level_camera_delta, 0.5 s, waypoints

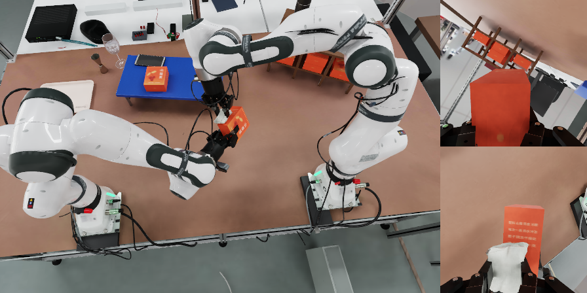R -8 841 547, 25 91 -34, 85 -37 -38, 37. L 28 894 514, 54 13 83, -76 51 41, 50. Camera 1136, -2 90 43, 100 2 0

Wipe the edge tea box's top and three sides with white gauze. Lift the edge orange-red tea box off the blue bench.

R504511493497501493463 L504534509499497511460
